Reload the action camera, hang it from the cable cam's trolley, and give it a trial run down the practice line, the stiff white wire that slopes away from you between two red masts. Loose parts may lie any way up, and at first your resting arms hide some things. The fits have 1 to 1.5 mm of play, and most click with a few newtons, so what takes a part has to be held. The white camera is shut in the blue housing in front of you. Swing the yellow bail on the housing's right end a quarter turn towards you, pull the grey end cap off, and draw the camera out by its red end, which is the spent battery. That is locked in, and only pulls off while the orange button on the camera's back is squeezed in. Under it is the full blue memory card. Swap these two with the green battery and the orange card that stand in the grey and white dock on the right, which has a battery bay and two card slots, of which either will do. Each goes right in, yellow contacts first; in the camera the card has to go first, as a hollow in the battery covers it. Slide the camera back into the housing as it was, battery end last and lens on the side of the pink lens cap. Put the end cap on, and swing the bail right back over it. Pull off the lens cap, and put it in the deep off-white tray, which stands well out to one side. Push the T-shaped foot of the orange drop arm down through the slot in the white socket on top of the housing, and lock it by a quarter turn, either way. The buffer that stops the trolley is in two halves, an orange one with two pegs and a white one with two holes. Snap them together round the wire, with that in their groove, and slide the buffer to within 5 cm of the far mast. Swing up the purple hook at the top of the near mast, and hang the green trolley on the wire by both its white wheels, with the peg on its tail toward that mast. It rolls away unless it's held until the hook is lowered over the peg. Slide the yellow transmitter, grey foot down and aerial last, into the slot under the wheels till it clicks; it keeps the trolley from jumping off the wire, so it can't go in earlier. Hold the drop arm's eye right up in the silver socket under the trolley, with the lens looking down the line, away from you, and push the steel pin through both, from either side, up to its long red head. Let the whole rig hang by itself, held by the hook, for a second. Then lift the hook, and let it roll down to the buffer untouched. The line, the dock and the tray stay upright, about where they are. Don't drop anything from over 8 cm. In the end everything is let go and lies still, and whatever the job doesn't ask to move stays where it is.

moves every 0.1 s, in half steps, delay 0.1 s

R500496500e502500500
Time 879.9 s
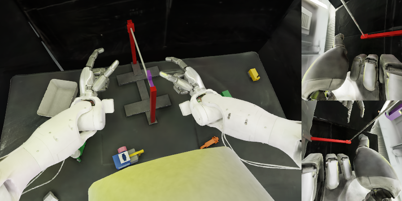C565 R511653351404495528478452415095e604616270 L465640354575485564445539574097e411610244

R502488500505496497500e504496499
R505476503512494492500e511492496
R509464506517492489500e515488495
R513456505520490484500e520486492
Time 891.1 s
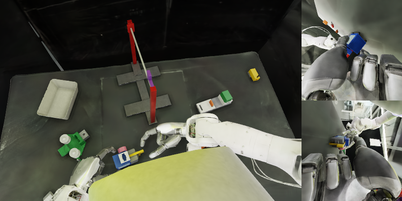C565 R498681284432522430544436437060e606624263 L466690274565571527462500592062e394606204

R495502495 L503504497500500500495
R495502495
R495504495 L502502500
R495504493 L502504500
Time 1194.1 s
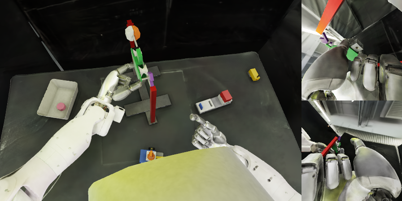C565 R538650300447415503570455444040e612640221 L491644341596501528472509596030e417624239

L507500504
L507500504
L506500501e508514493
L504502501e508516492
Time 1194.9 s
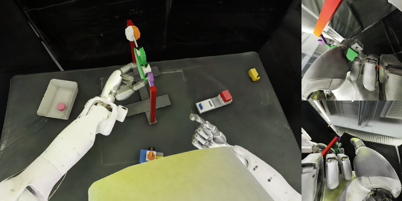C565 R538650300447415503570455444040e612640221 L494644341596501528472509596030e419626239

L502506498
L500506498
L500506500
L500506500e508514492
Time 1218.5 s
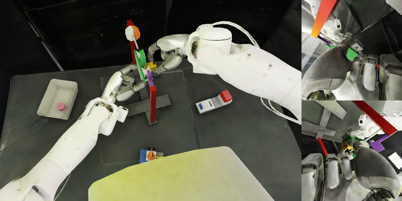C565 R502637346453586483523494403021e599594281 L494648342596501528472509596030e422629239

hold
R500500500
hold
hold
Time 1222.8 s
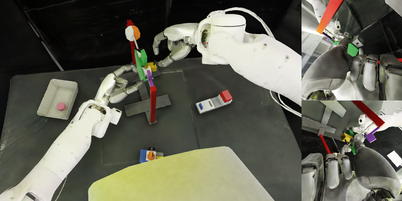C565 R507628348452586483523494403036e602590280 L488648340596501528472509596043e420631234

R504492501
R504494501
R502494500
R502492500 Le508510493
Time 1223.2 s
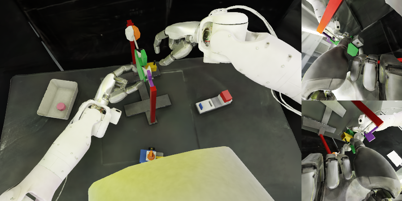C565 R508627348452586483523494403036e602590280 L488648340596501528472509596043e420631234

R504492501 Le508512493
R503494503
hold
hold
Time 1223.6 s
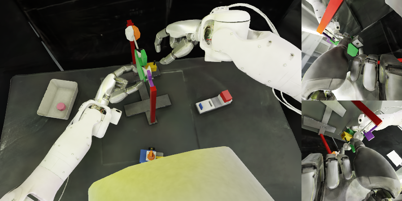C565 R508625348452586484523494403036e603589280 L488648340596501528472509596043e421632233

hold
hold
hold
R509518496e508506493
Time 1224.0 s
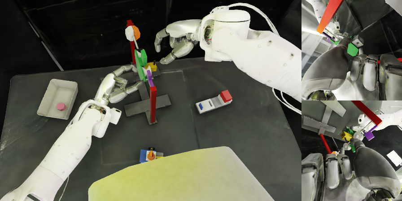C565 R508625348452586483523494403036e603590279 L488648340596501528472509596043e421632233

R533570483504496501500e529522480
R562634458506492501500e554538459
R588680417506484501500e571546438
R603696365504474501500e579542419
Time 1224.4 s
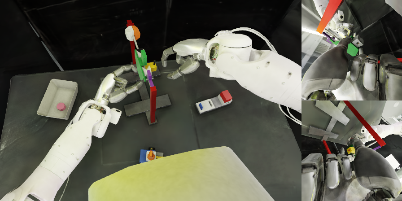C565 R517645341452586484528498404036e610594273 L488648340596501528472509596043e421633233

R606686315501466504500e580530407
R602652281496460507500e572514403
R589610274494460509500e559500411
R567566308494468511500e542490429
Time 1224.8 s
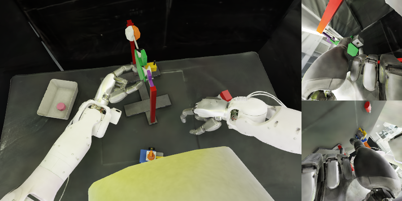C565 R538680301455584472553500415036e625600256 L488648340596501528472509596043e421633233

R541532380494480507500e524490458
R516510454498492502500e510496484
R502502490
hold
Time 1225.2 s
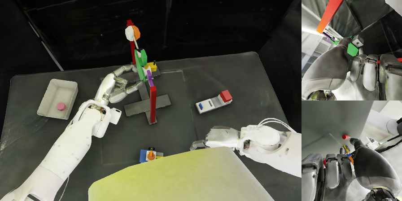C565 R545686280455582464563500423036e630599247 L488648340596501528472509596043e421633233

hold
hold
L500506490499502504500e495500493
L497522456501508513500e477498472
L494540415503514525500e456492447
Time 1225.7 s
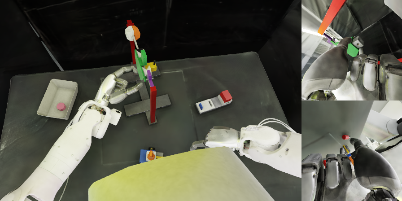C565 R545686280455582464563500423036e630599247 L488649338596503526474508596043e419632231

L494554378502522535500e443482426
L494560351502526539500e437472414
L495558335501530541500e435458412
L498552332501532541500e442448418
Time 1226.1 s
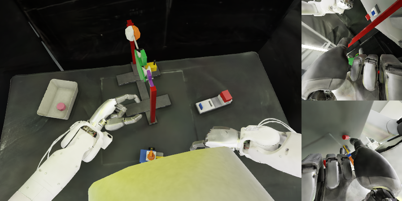C565 R545686280455582464563500423036e630599247 L488659311596528510490501599043e408628217

L499540346500528535500e454446430
L498526379498522526500e466454448
L497514428499514516500e480470471
L498506473501506506500e492488490
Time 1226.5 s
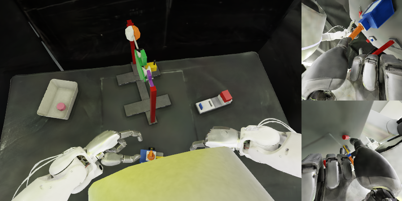C565 R545686280455582464563500423036e630599247 L488666282587549492509501600043e399619204

L499502494
hold
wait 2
R497508497 L508504500500500500491
R491518494 L517508498500500500491
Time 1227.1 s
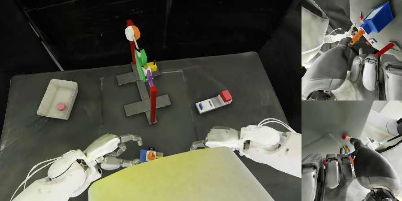C565 R545687280455582464563500423036e630599247 L488667280586550491510500599043e399618203

R488522491 L521512498
R488520489 L521512498
R488520489 L521512498
R488522491 L519512498
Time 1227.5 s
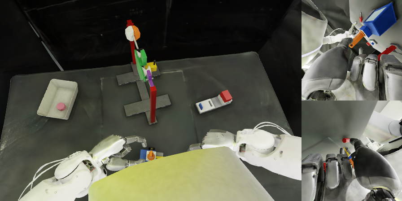C565 R542691278455582464563500423036e629601249 L493669279586550491510500599036e400621203

R488520491 L519512498
R490518492 L521512498
R491514494500500500487 L521512498
R495510495500500500487 L521512498
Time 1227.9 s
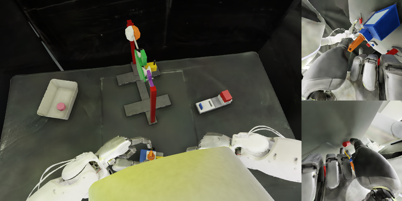C565 R540695276455582464563500423034e627604251 L497672279586550491510500599036e402624204

R498506498500500500494 L515508499500500500488
L511506498500500498488
R500500500500500500477 L504504499500500500472
R500500500500500500477 L502500500500500500478
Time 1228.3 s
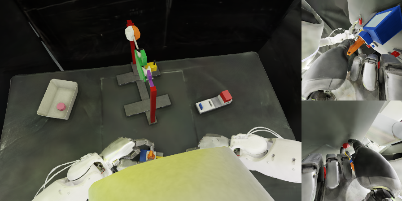C565 R540696276455582464563500422018e627605251 L499673279586550491510500599019e404626205

R500500500500500500490 L500500502500500500490
R500500500500500500490 L500500500500500500490
R500500500500500500490 L500500500500500500490
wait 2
R500496500 L500496500
R500492500 L500492500
R500482502 L500482500
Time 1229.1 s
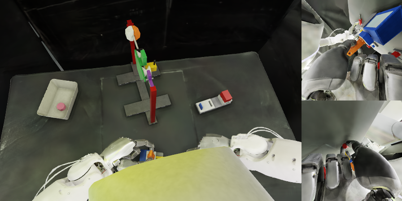C565 R540695276455582464563500423013e627604251 L500673278586550491511500599014e404625205

R500474502 L500472502
R500452502 L500450502
R500432500 L500432500
R502456502 L500456500
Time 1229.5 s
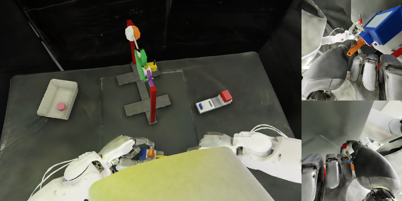C565 R539687276455582463563500423013e629601249 L500665278586550491510501599014e402623204

R502488502 L498488500
L500500500
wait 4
L484496497500498500490e493488492
L444490492498492500490e475456476
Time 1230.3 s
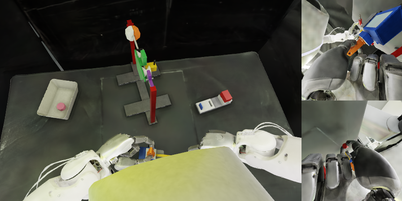C565 R539684276455582464563500423013e631598247 L499662278586550491510500599014e400619203

L401482482496486501490e460416460
L380474476497484503490e457386454
L385466475499486506490e466374460
L408466480500488508490e480388471
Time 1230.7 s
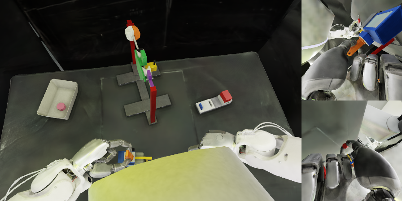C565 R539684276455582464563500423013e631598247 L479656275587550498501502600014e393603196

L443476488501492506490e491426484
L477490495e498470491
L494498499
hold
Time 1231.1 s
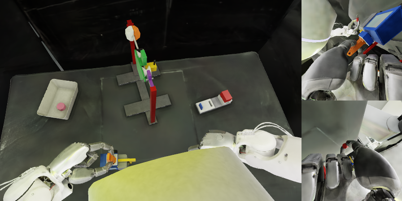C565 R539684276455582464563500423013e631598247 L469652272585553502496502600014e391589193

hold
hold
L500502508e500506502
L498510528502496500490e502526509
L496520556503492503490e504550517
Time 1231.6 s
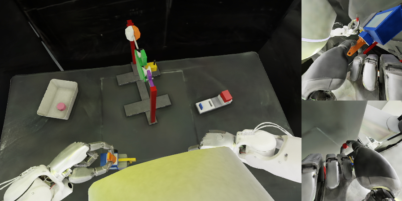C565 R539684276455582464563500423013e631598247 L469653274585553503495502600014e391591194

L496526581502488502490e510570529
L502530603502486500490e518586541
L511530619502486498490e529596555
L525528630500486498490e540598570
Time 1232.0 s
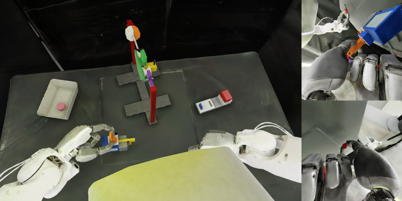C565 R539684276455582464563500423013e631598247 L468659292583554511486500599014e394605201

L538522633498486498490e552590581
L551516630496488499490e560580589
L563510622494492499490e568566591
L570502610494494499490e572552590
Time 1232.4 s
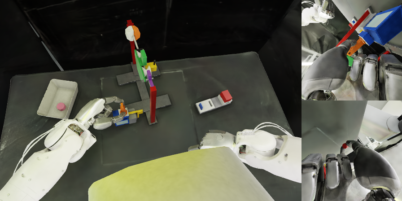C565 R539684276455582464563500423013e631598247 L476664320582554518477503597014e405623217

L574496592494494499490e571536579
L568494572494496501490e561522567
L554494551494500501490e548512550
L532494530e530506529
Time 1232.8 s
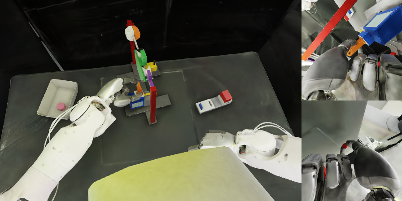C565 R539684276455582464563500423013e631598247 L490664338581555518474507596014e418630232

L512498511e512502511
hold
hold
hold
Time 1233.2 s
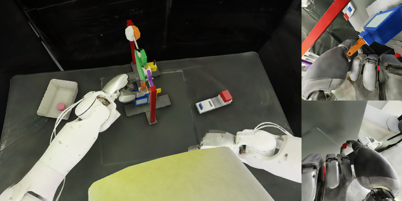C565 R539684276455582464563500423013e630599247 L493664340582555517474508596014e421631235

hold
R495500523502504500490e496504507
R478492589504514499490e481516531
R454472664504526499490e463530557
R426440713505536505490e444536576
R407404727501540515490e429536583
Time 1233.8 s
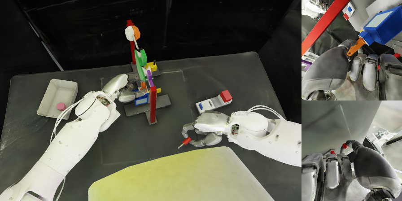C565 R533680301451583473551502414013e625602255 L493664340582555517474508596014e421631235

R398376711495538523490e419532580
R405370672490534528490e419522570
R424386621486524526490e431514552
R452426567490512516490e456508531
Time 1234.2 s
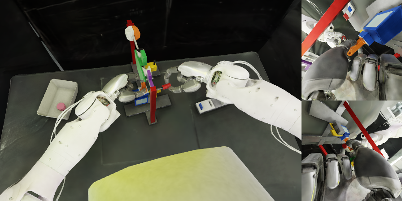C565 R514655342432572485525503403013e610608270 L493664340582555518474508596014e421631235

R480472524496504507490e483502513
R495496503
hold
hold
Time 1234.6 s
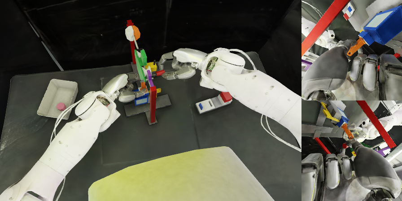C565 R510649347428568485522501402013e606609273 L493664340582555518474508596014e421631236

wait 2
L500498502500498500490
L501496504498496502490
L501494504498496502490
L501494504
L502494502
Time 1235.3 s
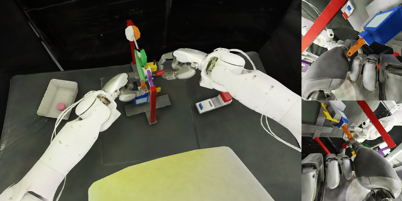C565 R510649347428568485522501402013e606609273 L493663341581556519472509595014e421631236

L502492500
L500492500
L500494502
L500494502
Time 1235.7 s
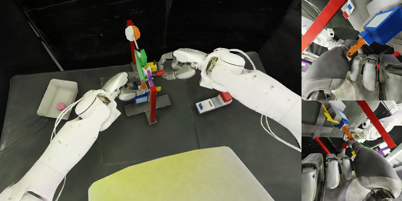C565 R510649347428568485522501402013e606609273 L493662341581556519471509595014e421631236

L500492500
L500492500
L502492500
L502492500
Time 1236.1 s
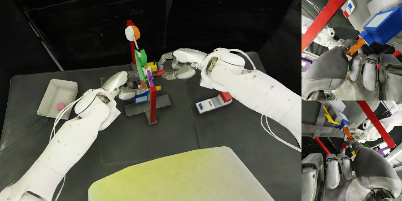C565 R510649347428568485522501402013e606609273 L493661341581556519471509595014e421630236

L500492502
L500494502
L500492500
L500492500
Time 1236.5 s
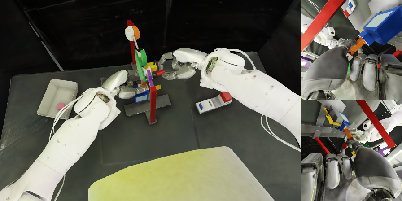C565 R510649347428568485522501402013e606609273 L493659341581556519471509595014e420630236

L500492502
L502492500
L502492500
L500494500
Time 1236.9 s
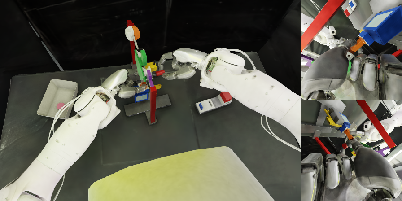C565 R510649347428568485522501402013e606609273 L493658341581556519471509595014e420630236

L500494502
L500496502
L500496500
hold
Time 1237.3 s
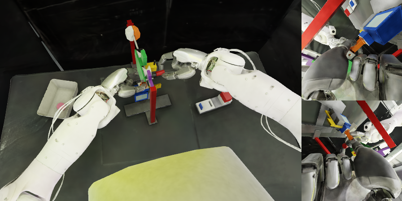C565 R510649347428568485522501402013e606609273 L493657342581556519471509595014e420629236

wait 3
R498500500
R496502499498502502490
R494502499
R494500499
